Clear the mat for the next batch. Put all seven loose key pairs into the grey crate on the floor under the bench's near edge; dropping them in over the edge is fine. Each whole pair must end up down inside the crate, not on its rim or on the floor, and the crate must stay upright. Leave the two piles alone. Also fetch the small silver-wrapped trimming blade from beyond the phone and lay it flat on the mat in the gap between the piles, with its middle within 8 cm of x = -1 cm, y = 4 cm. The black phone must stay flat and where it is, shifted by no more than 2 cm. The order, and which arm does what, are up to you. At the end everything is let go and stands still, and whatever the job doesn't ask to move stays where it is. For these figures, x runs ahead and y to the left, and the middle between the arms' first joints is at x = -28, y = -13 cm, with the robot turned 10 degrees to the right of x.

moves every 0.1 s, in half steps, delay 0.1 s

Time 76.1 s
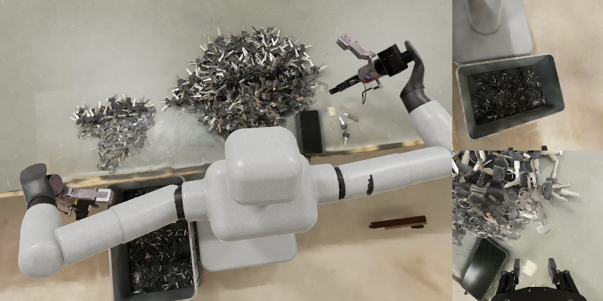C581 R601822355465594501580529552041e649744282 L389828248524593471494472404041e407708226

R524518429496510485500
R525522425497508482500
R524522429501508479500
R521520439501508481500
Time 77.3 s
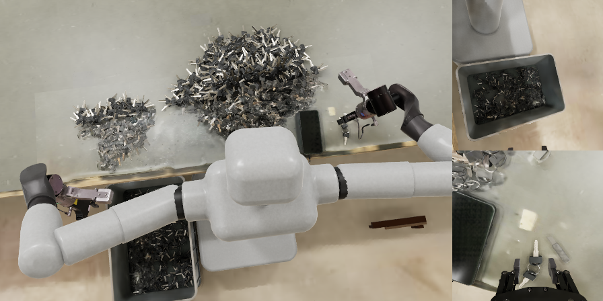C581 R609830330492599507591505541041e650724268 L389828248524593471494472404041e407708226

R504506484500502494500e495480503
R506506484500502494500
R501504487
R502502493
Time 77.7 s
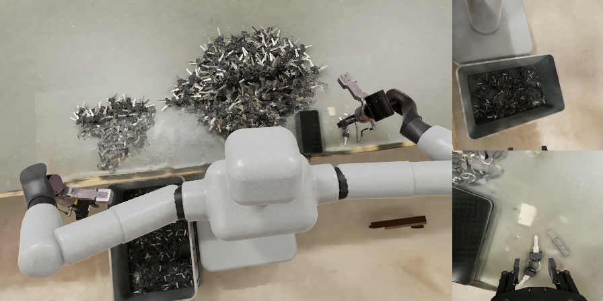C581 R610831327495600508592501540041e649721268 L389828248524593471494472404041e407708226

hold
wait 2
R501506498498500499500
R503512497497498497500
R502510499
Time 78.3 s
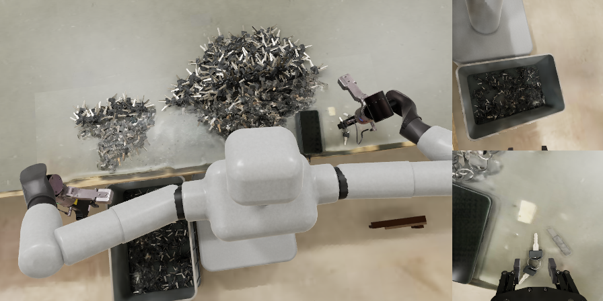C581 R611832326496600507592501540041e649721268 L389828248524593471494472404041e407708226

R504510501497500497500
R504512501495500497500
R500510500
R502510499496500499500
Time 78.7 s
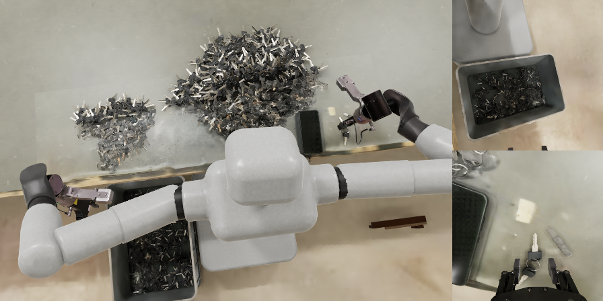C581 R611834326498600504592500540041e650724270 L389828248524593471494472404041e407708226

R504514499495500497500
R501512502
R501510502498498499500
R501512502495498497500
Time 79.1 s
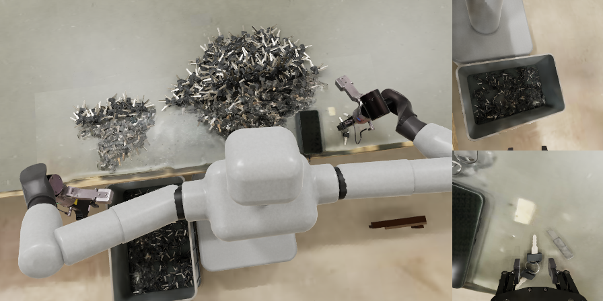C581 R612836326499600502591500540041e650726271 L389828248524593471494472404041e407708226

R501510502
R498512501e499502511
R501512502e499498511
R501512498
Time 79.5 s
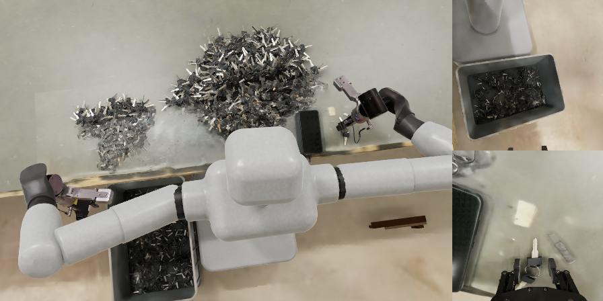C581 R612838326500600500591500541041e650729273 L389828248524593471494472404041e407708226

R502510499
R501510502
R501510502
R500510500
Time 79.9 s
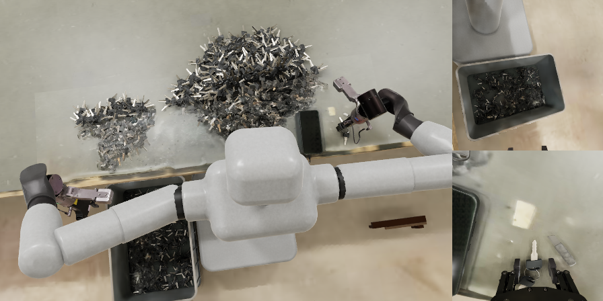C581 R612840326500600500591500541041e650729274 L389828248524593471494472404041e407708226

R500510500
R500500500
hold
R499494498
R499494498
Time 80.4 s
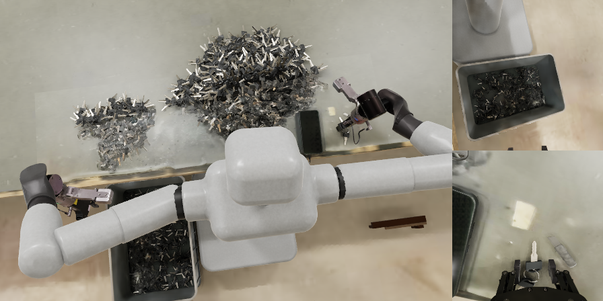C581 R612841326501600500591499541040e650730274 L389828248524593471494472404041e407708226

R500498500500500500490
R499502502500500500490
R499502502500500500475
R499500502500500500481
